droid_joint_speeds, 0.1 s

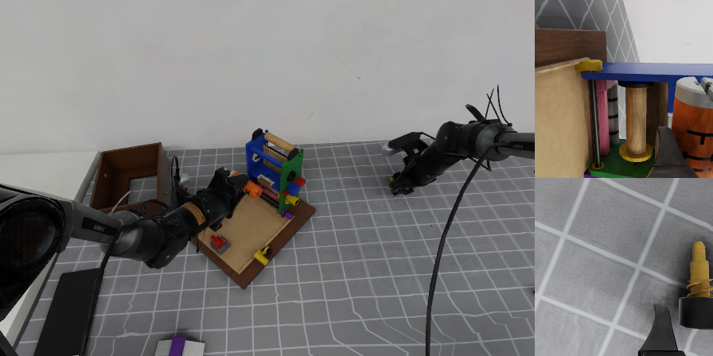R joints 0 127 -84 10 34 -33, 479 -280 19, 28 9 -96, 42 -91 4, 42. L joints -18 113 -37 22 -52 -97, 410 107 119, 77 -57 -30, 20 -24 95, 28. Camera 11 38 597, 66 2 -75, 0 -100 -3

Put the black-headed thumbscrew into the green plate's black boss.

[0.00, 0.00, 0.00, 0.00, 0.00, 0.00, 0.58, -0.03, 0.06, 0.03, 0.03, -0.22, -0.09, 1.00]
